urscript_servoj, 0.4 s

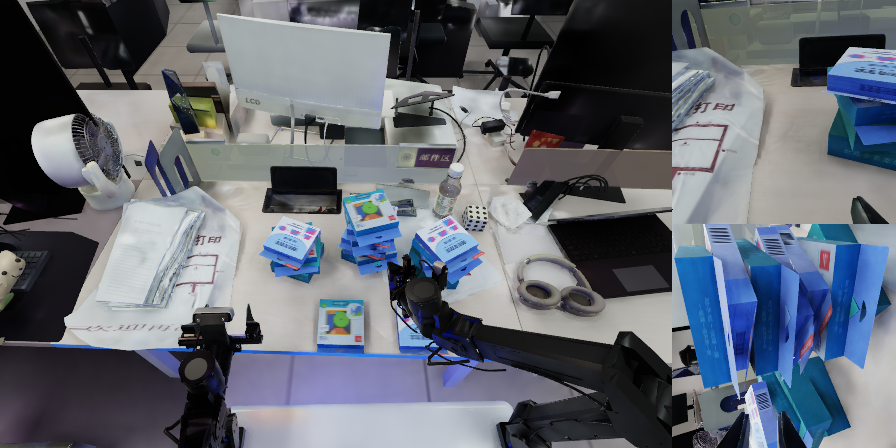R joints 49 80 37 22 29 103, 331 -60 164, 89 29 -34, -34 -6 -94, 14. L joints 4 1 1 -6 0 5, 244 313 142, 99 5 -15, 4 -100 -7, 88. Camera -99 62 858, 63 1 -77, -1 -100 -2
servoj([0.8516, 1.3925, 0.6413, 0.3862, 0.4991, 1.7913]) # right
rq_move(213) # right
servoj([0.0640, 0.0236, 0.0103, -0.1005, 0.0029, 0.0804]) # left
rq_move(0) # left

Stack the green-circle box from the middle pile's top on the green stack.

servoj([0.7649, 1.3905, 0.6525, 0.4550, 0.3829, 1.7138]) # right
rq_move(211) # right
